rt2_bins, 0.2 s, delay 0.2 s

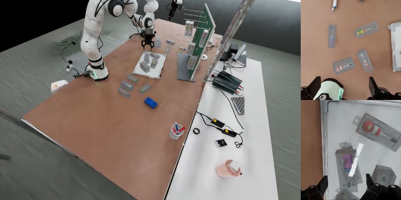R 259 -23 127, 8 -23 -97, 93 36 -1, 76. L 328 398 346, -17 -1 -99, 2 -100 0, 89. Camera 851 -1152 876, -24 55 -80, 88 47 6

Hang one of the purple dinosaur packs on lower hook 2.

0 128 125 117 129 128 131 40 128 128 128 128 128 128 1
